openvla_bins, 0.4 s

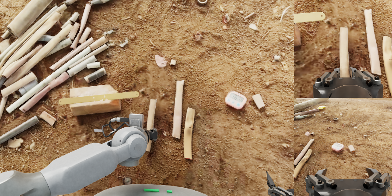R 404 215 1009, -10 -55 83, 99 -12 4, 97. L 9 117 1234, 19 -4 98, 98 5 -19, 24. Camera 1239, 0 -32 -95

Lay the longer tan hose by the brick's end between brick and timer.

128 128 128 128 128 128 255 128 131 136 129 128 129 100
